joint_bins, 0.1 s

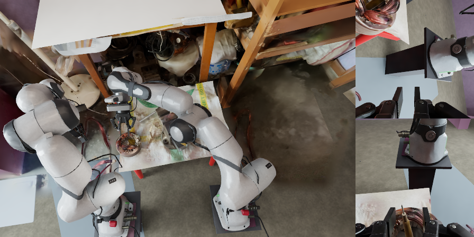R joints 32 67 24 -42 17 72 -131, 355 241 158, -79 3 -61, 1 100 3, 40. L joints 26 25 2 -109 -4 80 105, 340 460 156, -69 -42 -59, -64 -1 77, 19. Camera -181 -21 1212, 50 -3 -87, -8 -100 -1

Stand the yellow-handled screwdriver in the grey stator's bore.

128 128 128 128 128 128 128 115 128 128 128 128 128 128 128 57
